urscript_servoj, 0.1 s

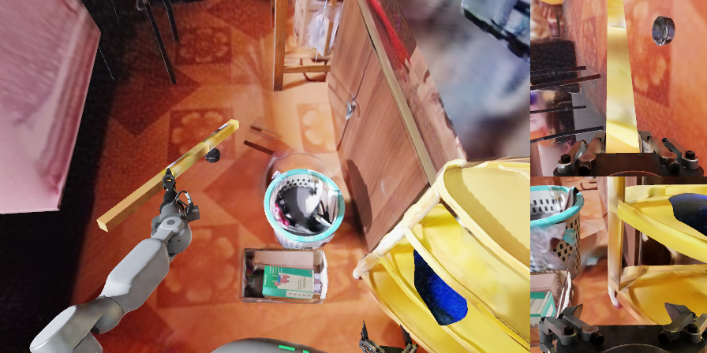R joints -111 75 29 124 10 -16 1, 307 -210 242, 82 13 -56, 15 -99 -1, 97. L joints 47 -47 2 -70 30 37 -5, 615 532 223, 80 47 -37, -36 -10 -93, 33. Camera 108 66 1246, 49 12 -86, 24 -97 0
servoj([-1.9304, 1.3144, 0.5106, 2.1673, 0.1678, -0.2837, 0.0144]) # right
rq_move(0) # right
servoj([0.8218, -0.8166, 0.0380, -1.2160, 0.5314, 0.6414, -0.0801]) # left
rq_move(167) # left

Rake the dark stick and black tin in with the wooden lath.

servoj([0.7578, -0.8083, 0.0853, -1.1816, 0.6782, 0.6317, -0.0415]) # left
rq_move(255) # left
